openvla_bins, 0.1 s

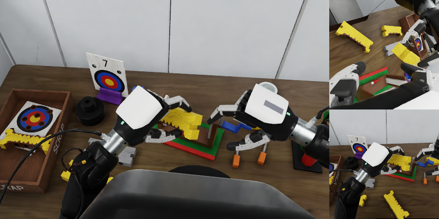R 127 50 667, -74 43 52, -61 -76 -23, 61, tips -5 99 187, -5 179 181, -14 122 115, -33 124 111, -52 128 109. L 40 25 687, 84 15 52, 36 -88 -32, 47, tips 10 108 183, 8 174 178, 17 123 114, 36 124 110, 55 128 108. Camera 815, 0 -61 -79

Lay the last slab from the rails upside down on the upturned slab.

118 123 123 121 114 137 163 128 128 128 128 128 128 128 128 128 128 128 128 128 128 128 122 132 115 130 142 119 60 128 128 128 128 128 128 128 128 128 128 128 128 128 128 128
